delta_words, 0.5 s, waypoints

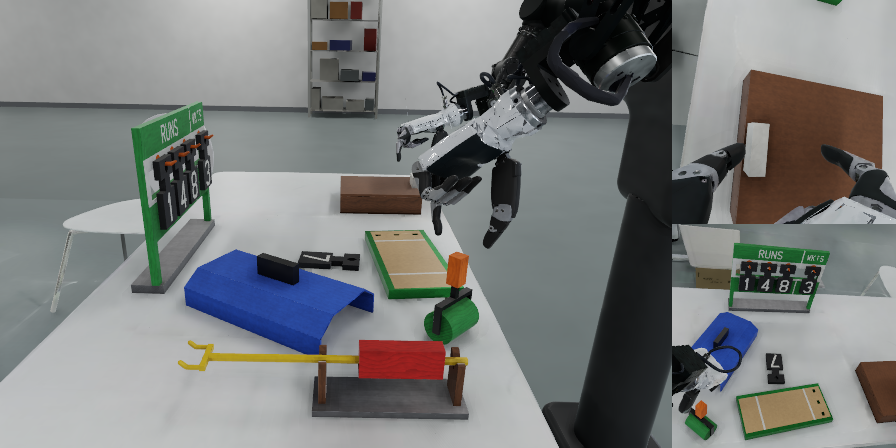R 177 269 1112, -31 84 -44, -92 -38 -6, 55, tips 0 92 197, -1 175 207, -11 117 143, -31 122 144, -48 130 145. L 157 224 565, 5 100 -7, -69 8 72, 61, tips 26 88 198, 28 175 208, 31 119 145, 49 121 142, 66 128 140. Camera 370, 1 36 93, 100 -1 0

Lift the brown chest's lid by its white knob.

R right 11 down 41 tipleft 1 close 1t500500500i500500500 L right 0 open 7t500500500i500500500
